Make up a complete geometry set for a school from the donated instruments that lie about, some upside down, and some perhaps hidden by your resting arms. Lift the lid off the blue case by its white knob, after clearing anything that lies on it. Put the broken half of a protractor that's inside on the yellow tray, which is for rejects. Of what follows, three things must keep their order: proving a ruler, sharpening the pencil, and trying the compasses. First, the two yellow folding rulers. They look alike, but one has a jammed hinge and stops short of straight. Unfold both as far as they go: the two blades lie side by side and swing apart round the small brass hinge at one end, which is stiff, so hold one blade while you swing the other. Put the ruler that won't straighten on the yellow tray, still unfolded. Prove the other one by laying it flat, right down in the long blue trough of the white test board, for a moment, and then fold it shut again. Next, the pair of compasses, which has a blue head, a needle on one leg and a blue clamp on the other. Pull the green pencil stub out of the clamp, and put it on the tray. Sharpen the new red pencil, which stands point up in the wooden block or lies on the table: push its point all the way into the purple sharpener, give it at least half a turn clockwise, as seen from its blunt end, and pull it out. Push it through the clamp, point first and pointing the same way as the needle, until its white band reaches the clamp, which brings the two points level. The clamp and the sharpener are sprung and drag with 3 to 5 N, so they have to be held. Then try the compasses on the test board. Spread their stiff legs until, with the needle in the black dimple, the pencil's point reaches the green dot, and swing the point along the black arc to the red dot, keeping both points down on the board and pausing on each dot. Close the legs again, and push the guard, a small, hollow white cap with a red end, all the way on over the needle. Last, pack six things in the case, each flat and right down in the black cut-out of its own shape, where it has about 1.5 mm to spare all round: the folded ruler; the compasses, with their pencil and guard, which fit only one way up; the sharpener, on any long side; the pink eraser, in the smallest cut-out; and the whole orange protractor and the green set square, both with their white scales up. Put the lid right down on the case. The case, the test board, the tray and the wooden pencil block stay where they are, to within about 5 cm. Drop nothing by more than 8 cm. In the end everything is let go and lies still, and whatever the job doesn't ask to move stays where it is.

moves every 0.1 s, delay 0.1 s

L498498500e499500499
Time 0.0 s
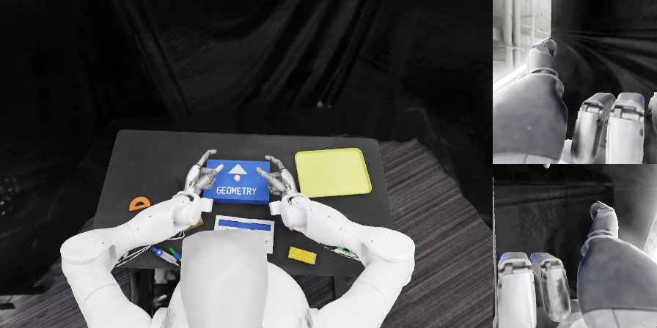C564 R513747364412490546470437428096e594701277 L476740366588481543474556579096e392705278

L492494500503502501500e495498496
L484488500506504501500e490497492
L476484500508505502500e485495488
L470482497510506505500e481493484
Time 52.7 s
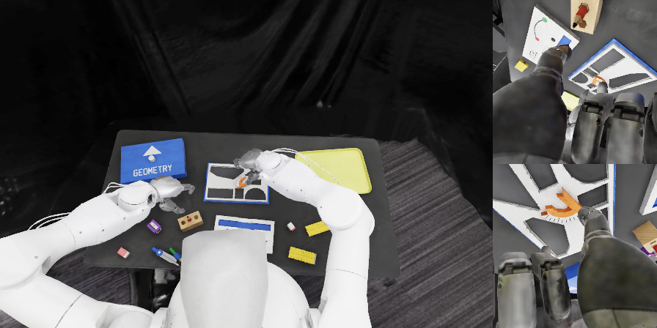C564 R499772368488599494541500409064e563682300 L444749332520598494530500596059e377658265

R501508498
R501507498
R501506498
R500505498501499501500
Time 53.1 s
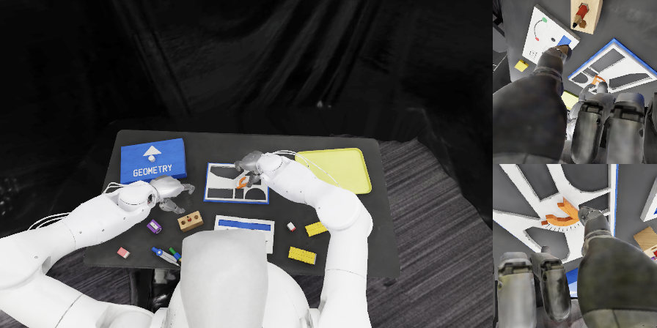C564 R500776367488599494541499409064e562684300 L444749332520598494530500596059e377658265

R500504499
R501504499500500500493
R500504500500500500493
R500504500
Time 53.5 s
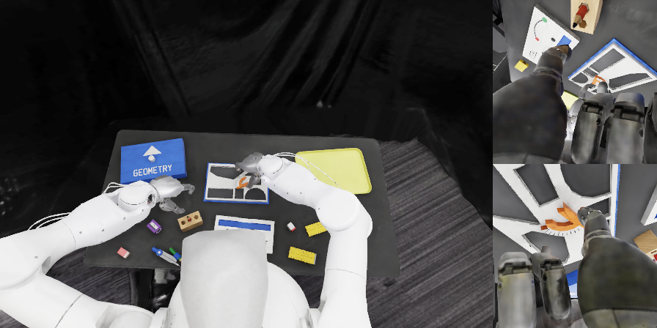C564 R500778366487599494542500409061e562685300 L444749332520598494530500596059e377658265

R500504500
R499504500
R499503499
R500503500
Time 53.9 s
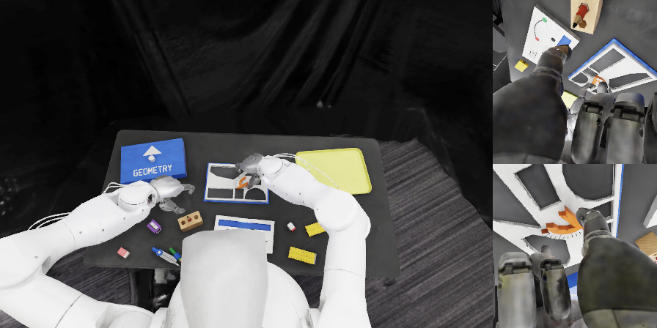C564 R500779366487599494542500409060e562686300 L444749332520598494530500596059e377658265

R500503500
R499503499
R500503500
R500502500
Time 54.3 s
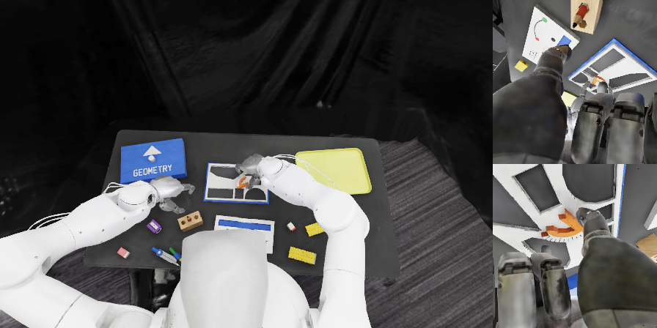C564 R500781366487599494542500409060e561687300 L444749332520598494530500596059e377658265

R499502500500499500492
R498503500500499500492
R498503500
R498502500
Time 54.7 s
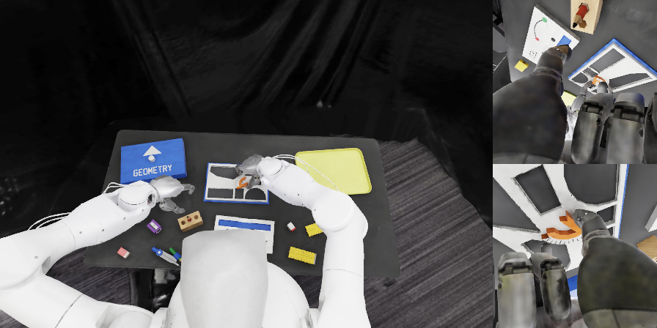C564 R500782366487599494542500409051e561688300 L444749332520598494530500596059e377658265

R499501500500500500487
R500500500500500500487
R500500500500500500493
R500500500500500500493
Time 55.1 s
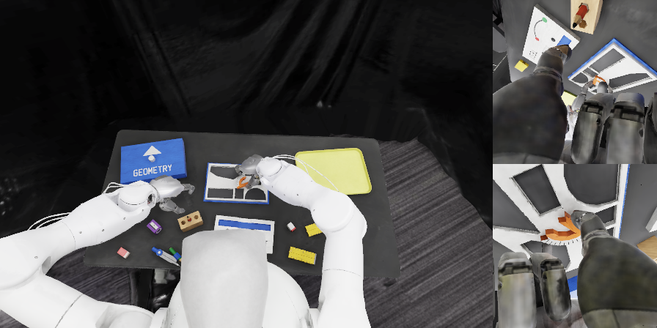C564 R500782366487599494542500409046e560688300 L444749332520598494530500596059e377658265

R500500500500500500493
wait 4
R500494500
R500488500
R500486501
R500486500
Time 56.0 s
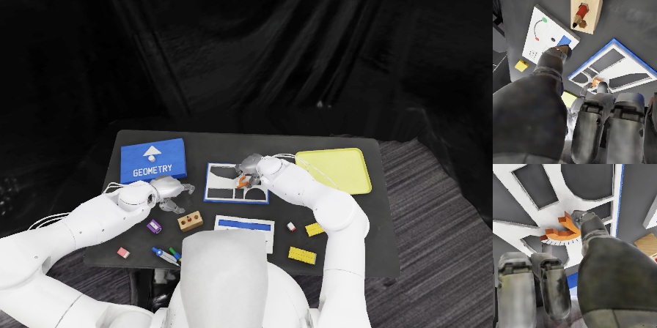C564 R499779366488599494543500410046e561686300 L444749332520598494530500596059e377658265

R500486500
R501487501
R500493501
hold
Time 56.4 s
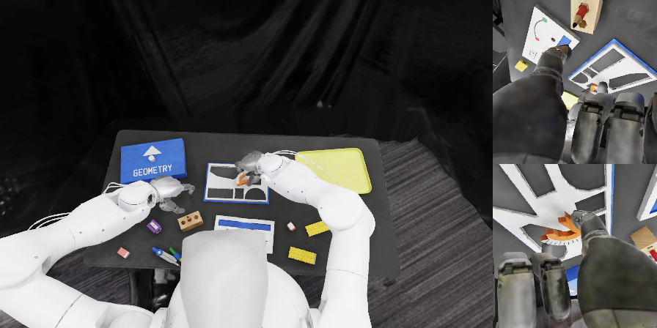C564 R500774366488599494543500410046e564683300 L444749332520598494530500596059e377658265

hold
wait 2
R515500510500507500490e505501498
R557502533501526501490e517505494
R611504550501546501490e530508488
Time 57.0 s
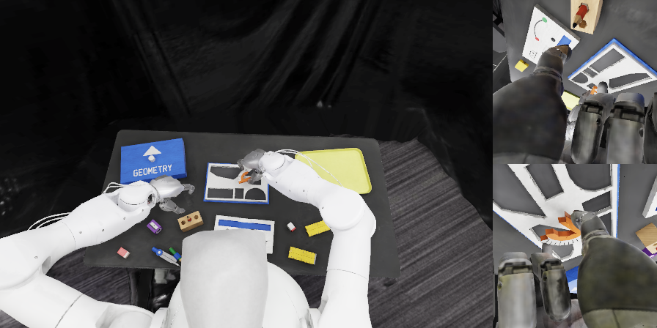C564 R506774371486599496532500405046e566683299 L444749332520598494530500596059e377658265

R651505545500557501490e537509482
R665505523499559500490e538509479
R647504500499550499490e532507480
R594502491499531499490e520504487
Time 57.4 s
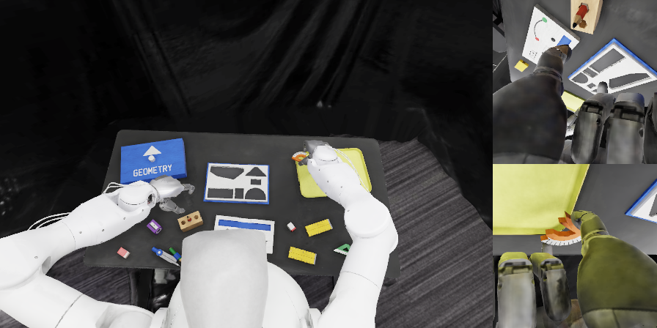C564 R569775387487599507451500413046e580687293 L444749332520598494530500596059e377658265

R534500495499511500490e507501495
R504500499
hold
hold
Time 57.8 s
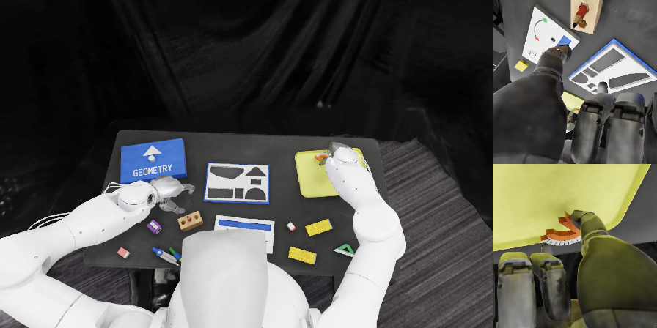C564 R585776386489599509436500423046e584688290 L444749332520598494530500596059e377658265

hold
R500504500
R500507500
R499507500
R500506500
R500504500
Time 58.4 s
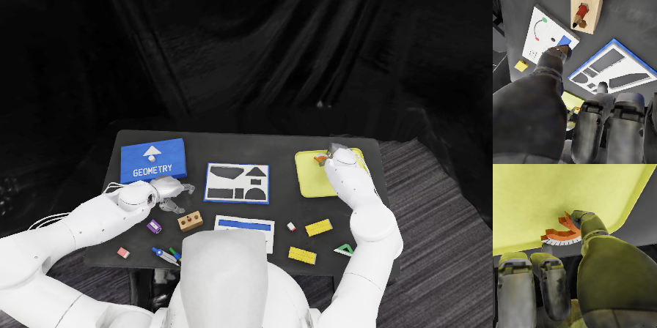C564 R585778386489599508436499423046e583689290 L444749332520598494530500596059e377658265

R500504500
R500504501
R499504500
R499504500
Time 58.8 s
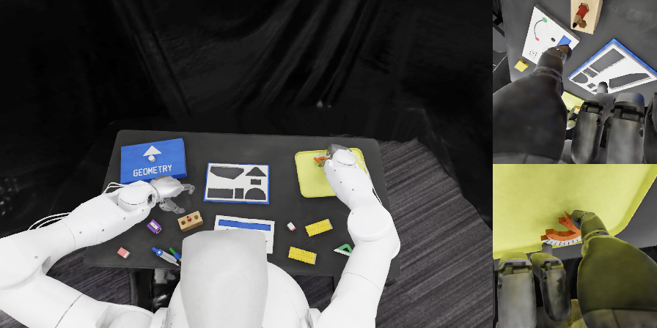C564 R585780386489599508436499423046e582691291 L444749332520598494530500596059e377658265

R500504500
R500503500
R500503500
R500503500
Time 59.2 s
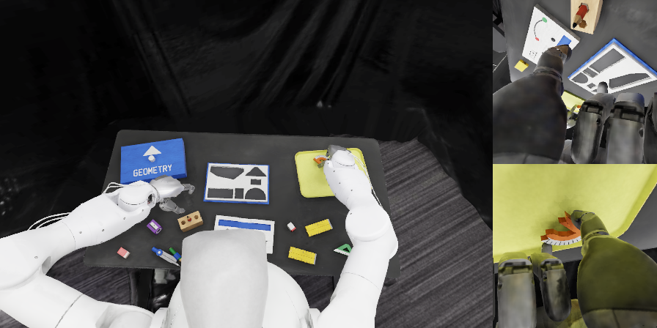C564 R585781386489599508436499423046e581692291 L444749332520598494530500596059e377658265

R500502501
R500502501
R499503500
R499504499
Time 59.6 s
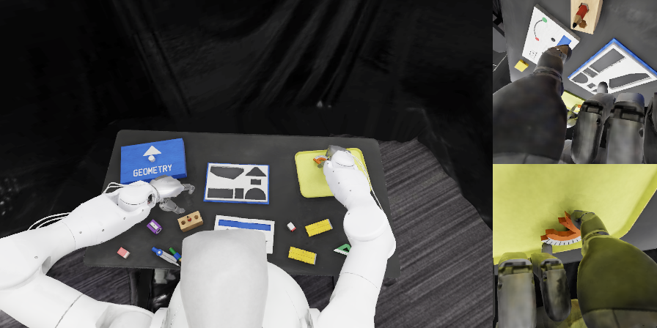C564 R585782386489599509436500423046e580693291 L444749332520598494530500596059e377658265

R500504500
R500503500
R500503500
hold
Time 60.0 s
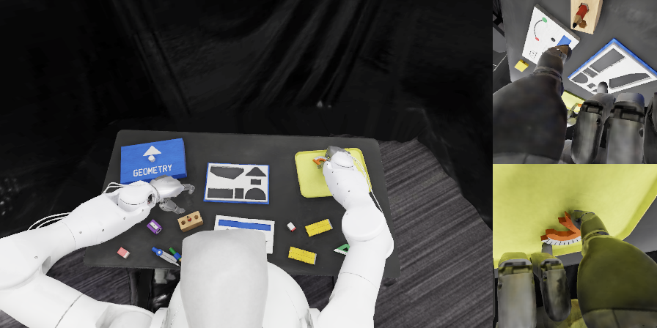C564 R585784386489599508436500423046e579694291 L444749332520598494530500596059e377658265

hold
hold
hold
R499500500501500500514
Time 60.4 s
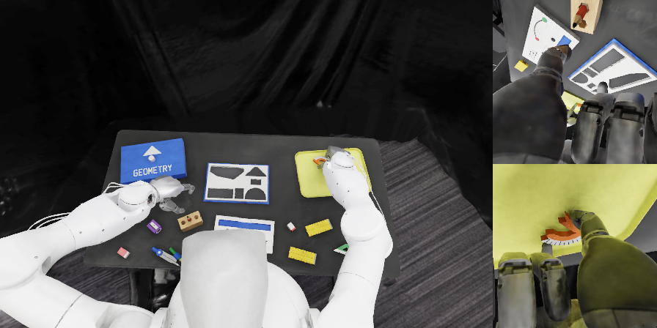C564 R585784386489599509436500423046e579695291 L444749332520598494530500596059e377658265

R500500500501500500508
hold
hold
hold
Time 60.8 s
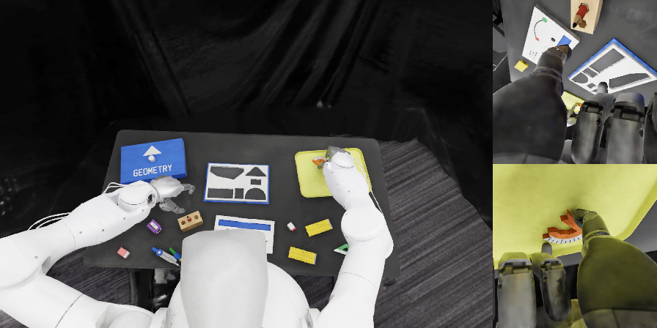C564 R585784386489599509436500423052e579694291 L444749332520598494530500596059e377658265

hold
R500496500500500499507
R500493500500500499507
R501490500
R501487500
R501486501
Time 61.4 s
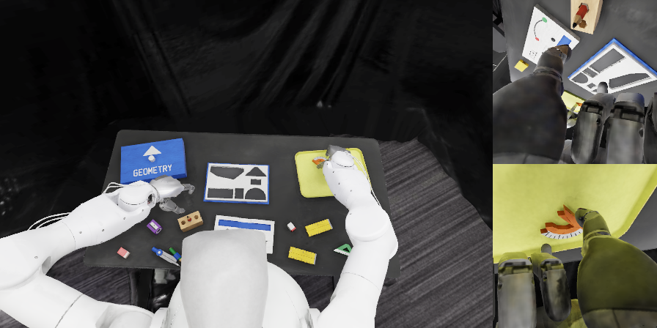C564 R584781386490599509436500423056e581691291 L444749332520598494530500596059e377658265

R501486500
R501486500
R501486500
R500490500
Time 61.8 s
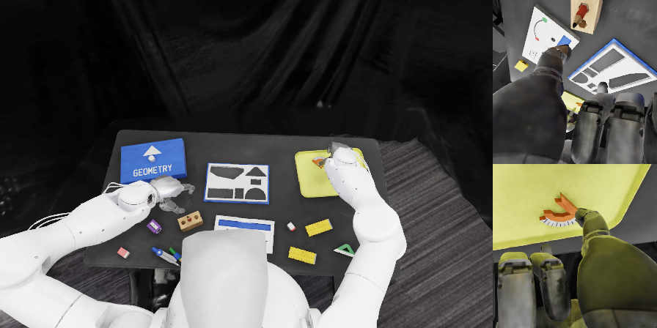C564 R585775386490599509436500423056e584687290 L444749332520598494530500596059e377658265

R501489500
R501487499
R501488500
R500495500
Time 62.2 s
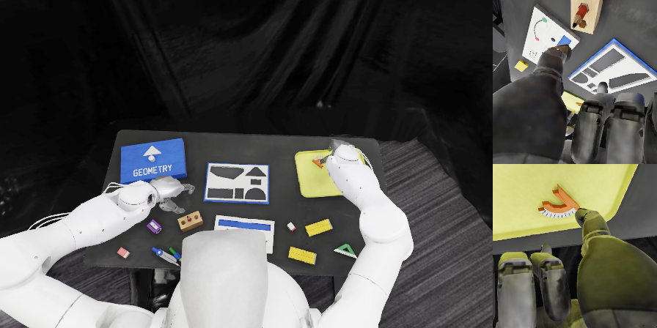C564 R585770386490599509436500423056e587683289 L444749332520598494530500596059e377658265

hold
hold
hold
R501500498500499499500e501499499
R503500494499496497500e504496497
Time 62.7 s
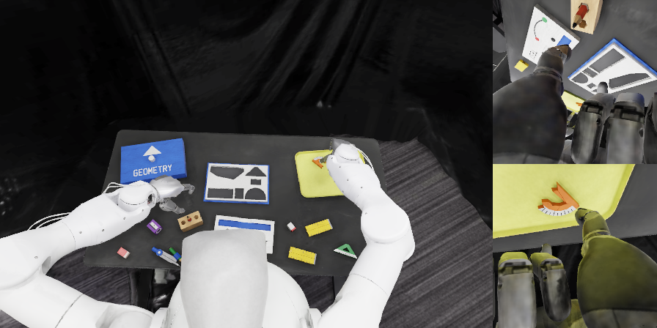C564 R585769386490599509437501423056e587682289 L444749332520598494530500596059e377658265

R505499488498493494500e508492495
R505500481497489491500e512488491
R507501475497486489500e515486488
R506502468496484488500e517484485
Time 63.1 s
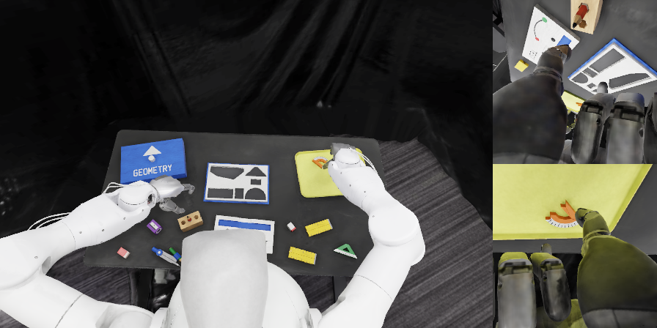C564 R587769379500600505448505415056e592678286 L444749332520598494530500596059e377658265

R504504461495482488500e518483482
R501506455495481489500e519483480
R496507451495480491500e519484477
R490507447496480494500e518486475
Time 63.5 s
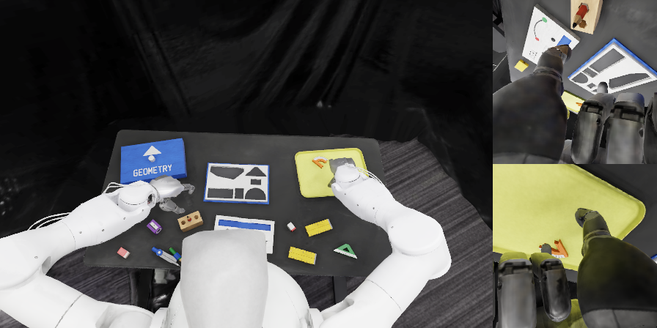C564 R588772361518598501476505403056e600671278 L444749332520598494530500596059e377658265

R483507445496480496500e517488474
R477505446496481498500e515491474
R473503448497482501500e514493475
R469501452499484502500e511495477
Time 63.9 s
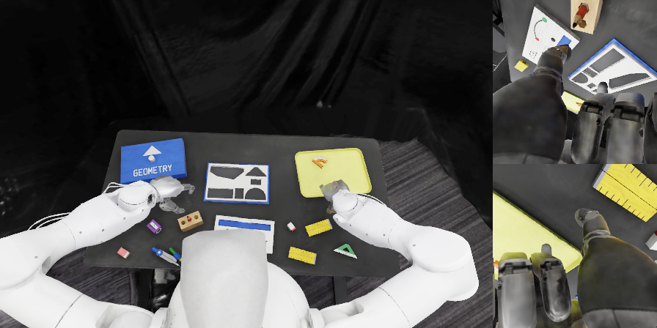C564 R580775336523597502507500400056e607667267 L444749332520598494530500596059e377658265

R469499459500486503500e509498480
R472497467500488504500e507499483
R478497477500492503500e505500488
R487498488500496502500e503501493
